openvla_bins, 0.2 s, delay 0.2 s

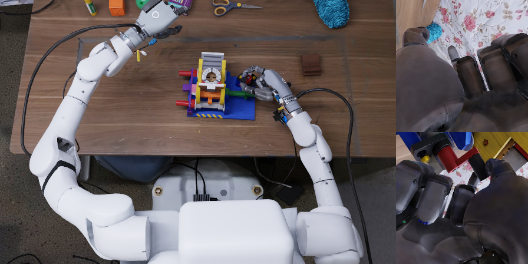R 151 -175 1246, -84 -5 53, -23 93 -28, 15, tips -54 -156 227, -53 -178 227, -25 -142 131, -7 -151 124, 12 -154 121. L -51 -359 1174, 36 -32 88, 39 -80 -45, 37, tips -55 142 227, -56 189 228, -20 146 129, -1 148 123, 18 153 118. Camera 1279, 0 -29 -96

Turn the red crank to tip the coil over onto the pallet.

130 116 132 128 128 128 0 128 128 128 128 128 128 128 128 128 128 128 128 128 128 128 128 128 128 128 128 128 102 128 128 128 128 128 128 128 128 128 128 128 128 128 128 128
